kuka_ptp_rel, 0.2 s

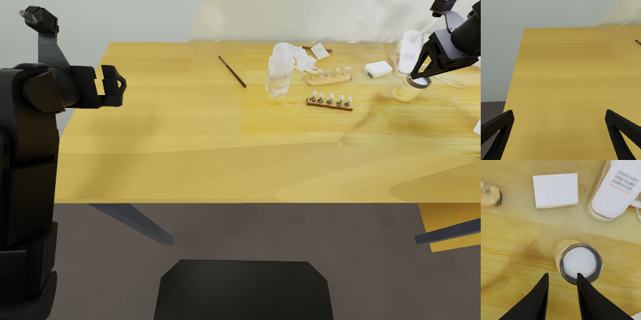R joints -74 57 78 -80 -82 -9 71, 640 -384 75, 26 6 -96, 23 -97 0, 30. L joints 13 -27 1 119 24 11 -75, 563 310 95, 82 0 -58, 0 -100 0, 99. Torso joints 140. Base. Camera 221 24 386, 51 0 -86, 1 -100 1

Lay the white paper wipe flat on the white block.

R: PTP_REL {A1 0.00, A2 3.67, A3 0.00, A4 0.49, A5 -0.33, A6 9.37, A7 -0.90}
R: GRIP(41.2)
